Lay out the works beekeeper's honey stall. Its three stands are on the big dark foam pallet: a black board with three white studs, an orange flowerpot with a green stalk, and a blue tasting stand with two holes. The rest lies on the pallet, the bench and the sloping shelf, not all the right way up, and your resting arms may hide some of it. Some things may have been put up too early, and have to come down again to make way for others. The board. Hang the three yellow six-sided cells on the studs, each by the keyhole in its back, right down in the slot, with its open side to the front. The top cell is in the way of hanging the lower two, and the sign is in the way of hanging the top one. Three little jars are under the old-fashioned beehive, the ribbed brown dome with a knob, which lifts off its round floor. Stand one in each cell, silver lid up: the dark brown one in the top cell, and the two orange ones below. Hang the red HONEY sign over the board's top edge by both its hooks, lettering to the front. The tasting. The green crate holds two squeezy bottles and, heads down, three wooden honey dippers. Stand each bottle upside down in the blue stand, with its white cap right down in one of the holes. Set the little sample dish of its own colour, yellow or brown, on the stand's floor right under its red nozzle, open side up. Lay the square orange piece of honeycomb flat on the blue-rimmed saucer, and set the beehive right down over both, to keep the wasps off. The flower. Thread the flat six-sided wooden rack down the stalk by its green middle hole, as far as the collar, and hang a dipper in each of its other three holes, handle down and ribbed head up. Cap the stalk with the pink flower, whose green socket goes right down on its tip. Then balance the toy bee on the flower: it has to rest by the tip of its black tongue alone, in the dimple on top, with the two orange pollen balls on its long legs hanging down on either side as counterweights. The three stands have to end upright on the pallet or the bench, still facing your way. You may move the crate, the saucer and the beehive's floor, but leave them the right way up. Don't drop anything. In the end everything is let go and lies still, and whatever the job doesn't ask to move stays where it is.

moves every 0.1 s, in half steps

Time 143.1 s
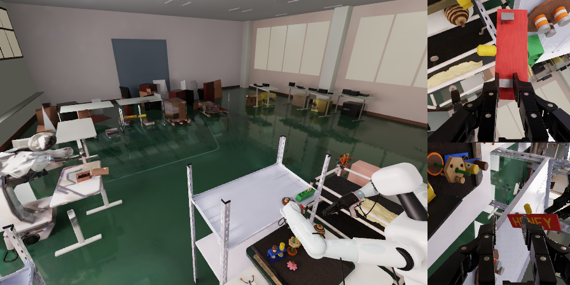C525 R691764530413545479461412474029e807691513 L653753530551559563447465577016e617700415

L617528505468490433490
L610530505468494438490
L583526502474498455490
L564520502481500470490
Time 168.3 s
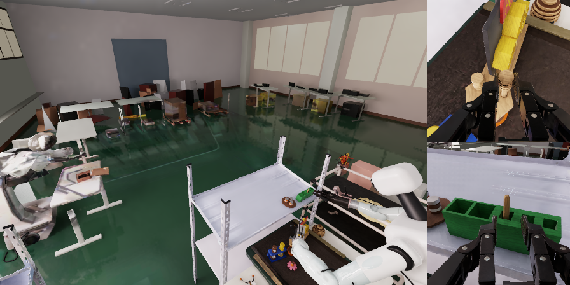C525 R698763588422509562562496578028e813729490 L654808518533560573591501458017e633736396

L500526500
L502520501
L503518499
L501516498
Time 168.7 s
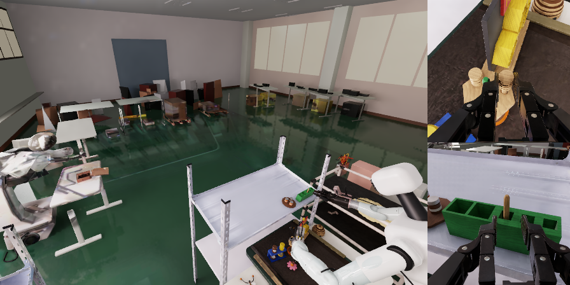C525 R698763588422509562562496578028e813729490 L654812518533560573591501458017e635738397

L501516498
L501516498
L501512498
L502510501
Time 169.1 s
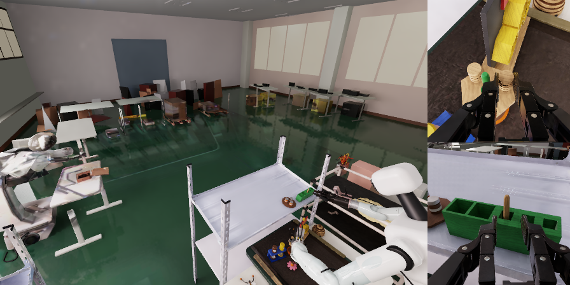C525 R698763588422509562562496578028e813729490 L654814518533560573591500458017e636739398

L502506501
hold
hold
hold
R491500506 L500500500500500500514
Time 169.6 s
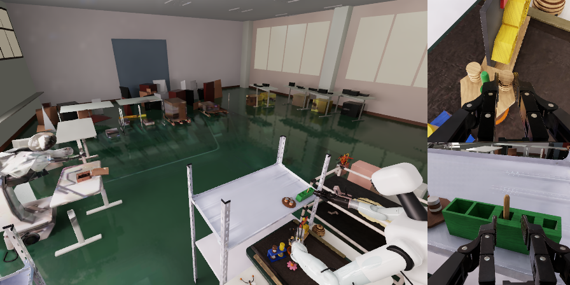C525 R698764588422509562562496578028e813729490 L654815518533560573591500458017e636739398

R483500513501498498500 L500500500500500500510
R471500520501494498500 L500500500500500500508
R465502526502494501500
R463500526 L496492491
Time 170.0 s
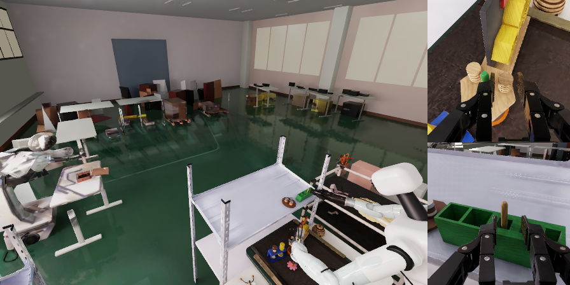C525 R693764593421509560560495580028e807727495 L654815518533560573591500458026e636739397

R461504521 L493486481
R473502514 L482476465
R481500507 L476470455
R490500501500498500472 L483452475493486477500
